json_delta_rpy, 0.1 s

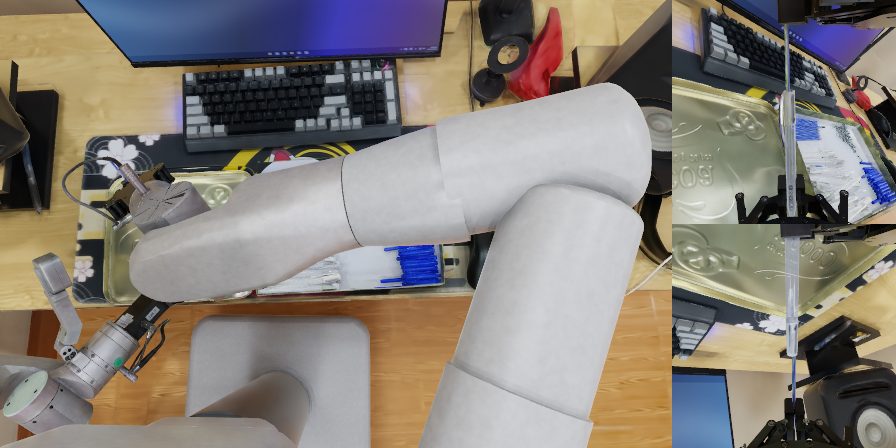R 367 112 179, 43 55 -71, -67 72 16, 1. L 277 57 77, 77 -54 -33, -24 -73 65, 8. Camera 164 -166 768, 23 0 -97, -2 -100 -1

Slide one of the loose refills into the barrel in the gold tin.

{"right": {"position": {"x": -1.7, "y": -1.5, "z": -2.1}, "grip": 0.00}, "left": {"grip": 0.00}}
